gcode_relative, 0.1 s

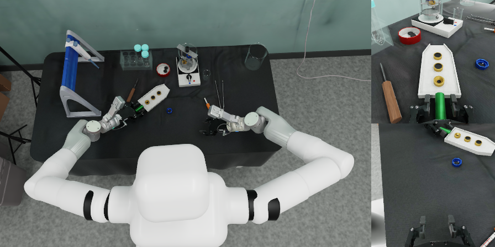R 363 -103 69, 16 76 -63, 98 -22 -2, 38. L 479 211 19, 61 -68 -41, -74 -67 0, 35. Camera -42 -16 1229, 34 0 -94, 0 -100 0

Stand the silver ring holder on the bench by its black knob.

T1 G91 G1 X-1.7 Y0.7 Z0.9 A0.9 B-1.0 C1.0 S38.7
T2 G91 G1 X-0.2 Y0.2 Z9.7 A-0.1 B-0.1 C0.0 S36.2
